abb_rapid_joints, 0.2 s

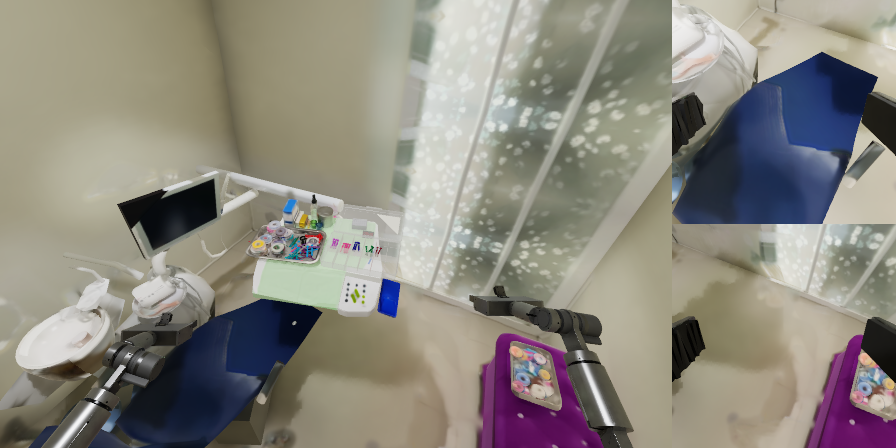R joints 106 -68 -70 -78 13 52 -9, 707 -515 16, 74 -1 -67, 0 -100 0, 96. L joints 82 80 -94 -80 12 45 -18, 640 549 -39, 74 3 -68, 2 -100 -2, 96. Torso joints 361. Base. Head 0 37. Camera 58 0 839, 79 1 -61, 1 -100 -1
T_ROB_R: MoveAbsJ [106.4,-68.1,-70.4,-77.5,13.1,52.2,-8.6], vmax, fine, tool0;
T_ROB_R: g_MoveTo 95.9;
T_ROB_L: MoveAbsJ [82.1,80.2,-94.3,-80.0,12.4,44.6,-17.8], vmax, fine, tool0;
T_ROB_L: g_MoveTo 95.9;
Set_torso [361.4];
Set_base [0.0,0.0,0.0];
Set_head [0.0,37.4];

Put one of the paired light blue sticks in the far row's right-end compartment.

T_ROB_L: MoveAbsJ [82.1,80.2,-94.3,-80.2,12.4,44.8,-17.8], vmax, fine, tool0;
Set_torso [369.8];
